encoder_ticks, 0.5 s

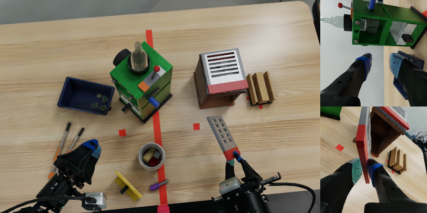R joints -41 37 -23 97 -3 -33 17, 197 -183 127, 95 11 -29, 25 -80 55, 6. L joints 19 -65 37 103 39 30 -7, 244 133 189, 75 -63 -21, -26 0 -96, 25. Camera 149 0 813, 26 -3 -96, -10 -99 0
1584,2470,1785,3151,2017,1669,2237,6,2260,1313,2471,3218,2489,2384,1963,25

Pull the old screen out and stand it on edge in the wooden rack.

1552,2497,1964,3109,2276,1880,2340,0,2260,1313,2471,3218,2489,2384,1963,24
